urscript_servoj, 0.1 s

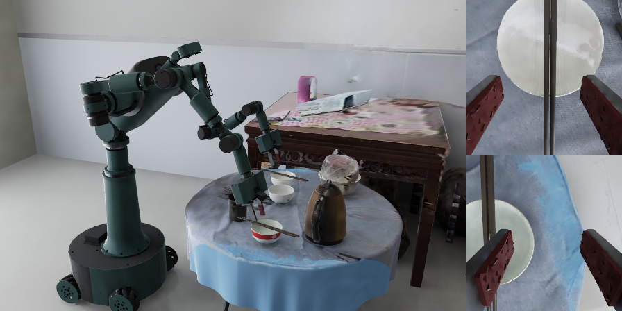R joints 55 91 84 55 1 25 15, 607 -337 146, 34 -9 -94, -27 -96 0, 45. L joints -152 -105 115 -105 12 103 -7, 511 266 124, 37 -10 -92, -26 -97 0, 51. Camera 1004 -1677 880, -32 88 -34, 94 34 0
servoj([0.9675, 1.5849, 1.4659, 0.9615, 0.0204, 0.4296, 0.2679]) # right
rq_move(121) # right
servoj([-2.6489, -1.8355, 2.0063, -1.8301, 0.2009, 1.7996, -0.1260]) # left
rq_move(104) # left

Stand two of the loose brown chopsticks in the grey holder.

servoj([0.9991, 1.5550, 1.4745, 0.9917, 0.0087, 0.4235, 0.2413]) # right
rq_move(120) # right
rq_move(103) # left
